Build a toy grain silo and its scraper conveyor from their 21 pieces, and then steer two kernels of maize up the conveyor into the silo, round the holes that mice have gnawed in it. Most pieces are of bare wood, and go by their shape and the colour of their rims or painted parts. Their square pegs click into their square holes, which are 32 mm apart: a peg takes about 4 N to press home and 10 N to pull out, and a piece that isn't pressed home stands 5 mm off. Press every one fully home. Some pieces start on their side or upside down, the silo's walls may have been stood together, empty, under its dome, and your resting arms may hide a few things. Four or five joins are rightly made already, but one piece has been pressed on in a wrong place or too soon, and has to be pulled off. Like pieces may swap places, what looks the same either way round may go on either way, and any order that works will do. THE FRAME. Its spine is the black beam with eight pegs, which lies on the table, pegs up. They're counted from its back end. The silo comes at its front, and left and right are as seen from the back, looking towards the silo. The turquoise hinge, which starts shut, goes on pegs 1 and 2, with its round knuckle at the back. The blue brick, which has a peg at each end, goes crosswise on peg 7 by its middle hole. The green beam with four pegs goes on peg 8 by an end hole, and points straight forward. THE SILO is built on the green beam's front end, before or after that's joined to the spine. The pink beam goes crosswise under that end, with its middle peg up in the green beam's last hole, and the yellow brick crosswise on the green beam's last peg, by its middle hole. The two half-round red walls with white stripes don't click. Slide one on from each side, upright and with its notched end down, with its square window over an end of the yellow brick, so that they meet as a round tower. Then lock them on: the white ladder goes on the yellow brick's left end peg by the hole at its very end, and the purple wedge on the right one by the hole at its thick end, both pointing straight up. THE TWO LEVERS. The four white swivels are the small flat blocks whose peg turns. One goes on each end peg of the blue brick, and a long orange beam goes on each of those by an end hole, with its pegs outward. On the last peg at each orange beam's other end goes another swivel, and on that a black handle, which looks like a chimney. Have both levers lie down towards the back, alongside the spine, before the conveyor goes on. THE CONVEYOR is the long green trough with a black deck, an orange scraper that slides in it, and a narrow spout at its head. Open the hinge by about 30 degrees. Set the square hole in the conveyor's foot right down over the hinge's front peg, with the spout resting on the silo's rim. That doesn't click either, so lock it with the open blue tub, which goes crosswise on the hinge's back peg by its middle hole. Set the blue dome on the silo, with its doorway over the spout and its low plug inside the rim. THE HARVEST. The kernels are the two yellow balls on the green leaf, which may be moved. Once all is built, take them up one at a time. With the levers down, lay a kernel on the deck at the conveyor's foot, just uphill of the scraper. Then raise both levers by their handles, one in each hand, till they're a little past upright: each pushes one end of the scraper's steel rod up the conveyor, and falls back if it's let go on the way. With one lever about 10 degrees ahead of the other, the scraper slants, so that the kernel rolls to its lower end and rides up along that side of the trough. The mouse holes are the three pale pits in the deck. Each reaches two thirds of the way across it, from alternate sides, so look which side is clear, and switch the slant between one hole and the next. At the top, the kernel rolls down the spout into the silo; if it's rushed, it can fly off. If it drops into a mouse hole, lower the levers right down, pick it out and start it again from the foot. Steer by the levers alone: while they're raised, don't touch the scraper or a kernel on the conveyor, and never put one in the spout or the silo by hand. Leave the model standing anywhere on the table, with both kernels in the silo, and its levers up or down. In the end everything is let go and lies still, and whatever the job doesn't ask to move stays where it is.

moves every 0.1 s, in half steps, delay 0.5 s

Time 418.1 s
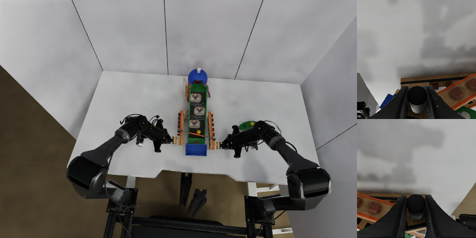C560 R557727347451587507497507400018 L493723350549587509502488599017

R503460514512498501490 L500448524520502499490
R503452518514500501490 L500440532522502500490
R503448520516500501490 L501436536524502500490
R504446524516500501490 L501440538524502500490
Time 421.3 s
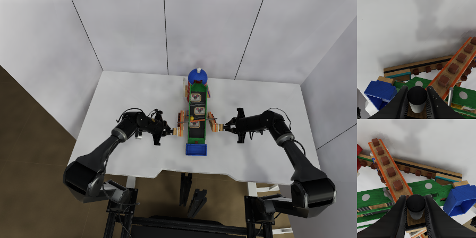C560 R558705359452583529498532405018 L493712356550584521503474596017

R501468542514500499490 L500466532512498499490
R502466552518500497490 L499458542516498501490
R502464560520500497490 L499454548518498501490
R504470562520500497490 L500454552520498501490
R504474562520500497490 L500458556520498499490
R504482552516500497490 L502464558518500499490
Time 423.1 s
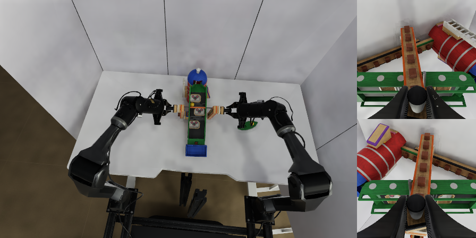C560 R558694374452575545498550413018 L494695377551575543504448585017

R501516488492500499490 L500496522506496498490
R501514490494498498490 L499498518
R502512494 L501500510
R502510496 L500502504
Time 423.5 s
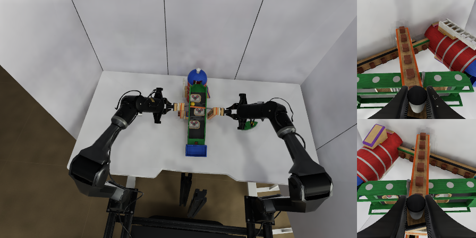C560 R558695373452576544497549413018 L494695378551574544504447585017

R502508500
R500506500
R500506500
R500506500
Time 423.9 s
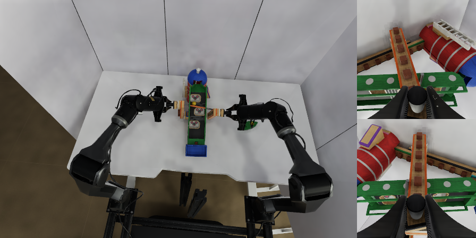C560 R558695372452577542498547412018 L494694381551572547502445583017

R500506502
R500504502
R500504500
R500504500
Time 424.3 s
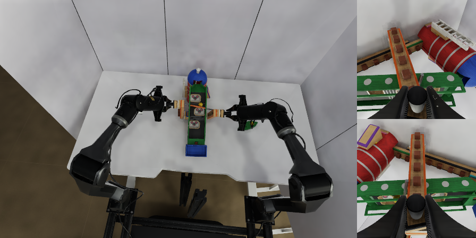C560 R558696371452577542498547412018 L494694381551572547502444583017

R500504500
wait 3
R500500502 L500500500
R498496504502500500490 L498498502502500502490
R499490518508500499490 L499494518506500502490
R500484532512500499490 L500488532510500501490
R501478548516502499490 L499486546516500501490
R502472562520502501490 L500486554518500501490
R503474568522502500490 L500488554520500501490
R505476570522502500490 L500490554518500501490
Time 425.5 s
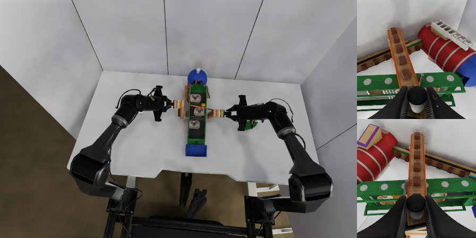C560 R558696371452577542498547412018 L494694381551572547502444583017

R503482566520502501490 L499492546516500501490
R504486560518504501490 L501494538512502501490
R504490552516502501490 L500496526510502501490
R503492546512502501490 L499498518508502499490
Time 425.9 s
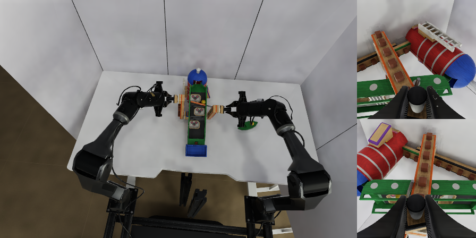C560 R558692379452573548500555417018 L494692390551567554502436577017

R503494542512500501490 L499498512
R503496540510500501490 L499498510
R503496538510500499490 L501496508504500502490
R502496534508500499490 L500496506
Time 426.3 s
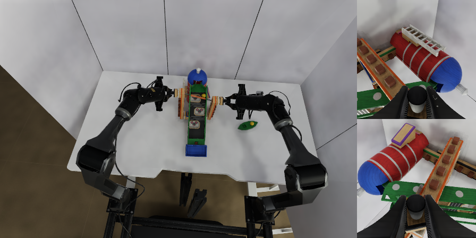C560 R558691387452569555500563422018 L495692396551564558502432573017

R502498526508500499490 L500496506
R501498520506500500490 L500496504
R501498514 L500496502
R501498508
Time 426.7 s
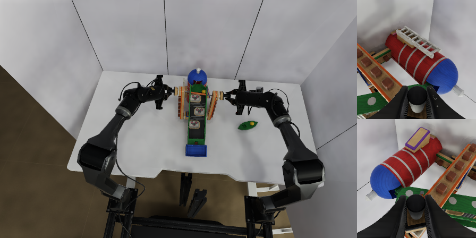C560 R559690393453565559499567426018 L494692398551563559501431572017

R500498504
R500498504
R500498504
R500498504
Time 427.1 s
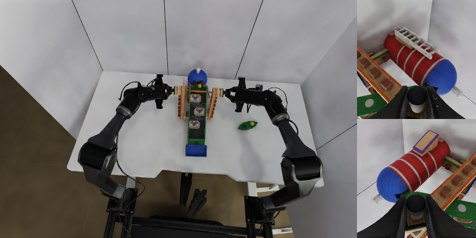C560 R559690396453563562499569428018 L495692399551562559501431572017

hold
hold
hold
hold
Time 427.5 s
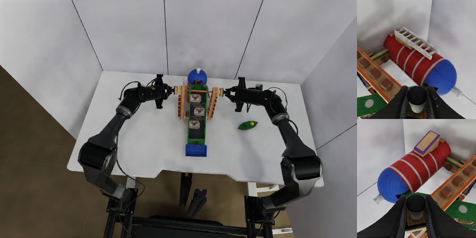C560 R559690396453563562499569428018 L494692399551562559502430572017

hold
R499498492498500500490 L500498494
R499498486496500500490 L499498486498500498490
R498500470490500501490 L498500470492500499490
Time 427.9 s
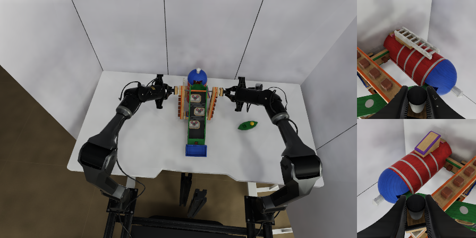C560 R559690397453563562499570428018 L495692399551562559502430572017

R499500454486500501490 L497502454488500499490
R497504432480500501490 L497506432480500499490
R494508416476500502490 L498510418474502500490
R493516404472500502490 L497518404470502500490
R493524398468500502490 L497526398468502500490
R494536392464500503490 L496538392464500501490
R494546390464500501490 L496548388462500503490
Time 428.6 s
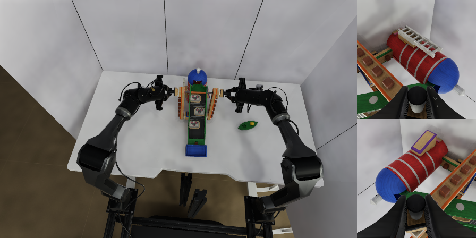C560 R559690393453566559498566425018 L494692394551564557502433574017

R494560390462500501490 L496562388460502503490
R495570394462500501490 L496572390460502503490
R495576406464502501490 L495584398458502503490
R496580416464502501490 L495592404458502501490
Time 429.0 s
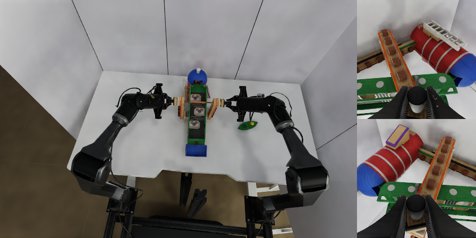C560 R559693379452573548498554416018 L494694381551572547502444583017

R497580432468504500490 L496596414458500501490
R498574444472506502490 L497598424460500501490
R495568456478504504490 L498592440466500500490
R493566464478502504490 L501586450468500500490
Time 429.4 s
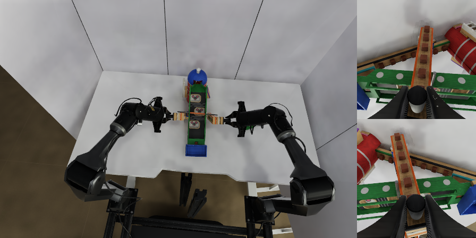C560 R557704361451582530500534406018 L494703365550580534503460592017

R494564472480502503490 L501584460470500500490
R494562478480502503490 L500582466470500500490
R497564482480502503490 L498582472472500500490
R497566486480500501490 L498582476472500498490
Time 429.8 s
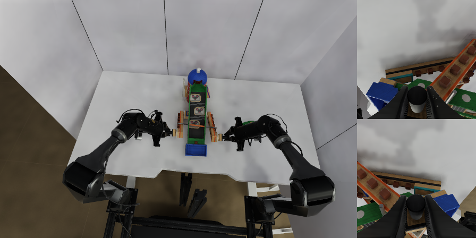C560 R558720350452587513499514401018 L493718352549586515503481598017

R497564490482500501490 L501578482474500498490
R498560494482500501490 L501574486476500498490
R498544496488500503490 L501556490480500499490
R498530498490500503490 L499540492486498499490
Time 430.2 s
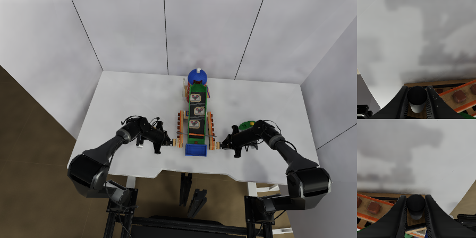C560 R557730346452587503498502400018 L493729348548588504503494600017

R498512498496500502523 L499522492490498497490
R498504498498500502523 L501512492494498496490
R498498498500500500518 L501506492494498496490
R498496498 L501504492
